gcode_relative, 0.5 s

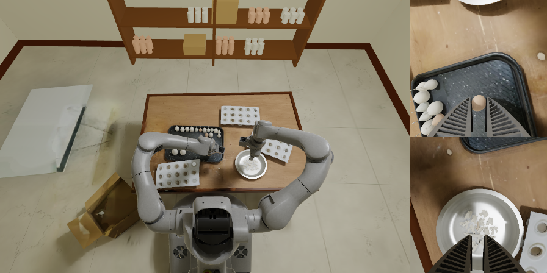R 439 -262 122, -1 -1 -100, 97 -26 0, 18. L 527 -21 66, 36 -12 -93, -88 29 -38, 22. Camera -145 17 1382, 51 1 -86, -1 -100 -1

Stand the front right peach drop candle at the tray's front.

T1 G91 G1 X0.0 Y0.0 Z0.0 A0.0 B0.0 C0.0 S20.4
T2 G91 G1 X-9.3 Y1.6 Z-20.4 A0.0 B0.1 C0.0 S15.6
